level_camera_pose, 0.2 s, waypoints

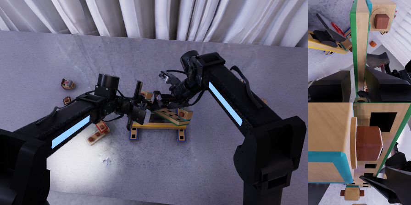R 13 573 242, -64 74 -19, -68 -66 -32, 83. L -12 579 246, 86 50 10, 27 -61 75, 16. Camera 709, -2 91 42, 100 2 0
R503643311436574481432434468083 L497645311586550510527439575016

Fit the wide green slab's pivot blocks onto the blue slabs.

R504642311436574482432434468084 L497645311586549510527439574000
